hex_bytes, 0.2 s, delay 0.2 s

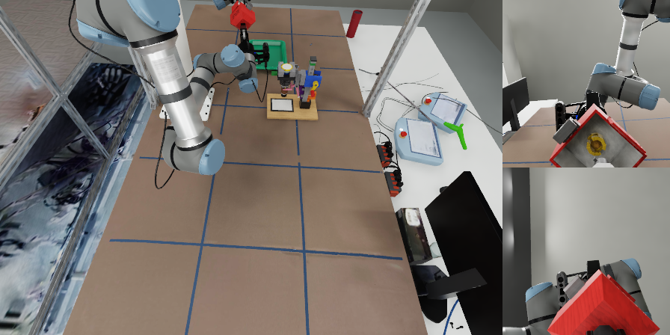R -27 587 1150, -8 -24 97, 7 97 25, 23. L -40 552 1286, 8 24 -97, -99 14 -5, 28. Camera 1005, 1 82 57, 100 -1 0

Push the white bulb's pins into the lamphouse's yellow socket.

800800800800800800FF2800800800800800800FFE
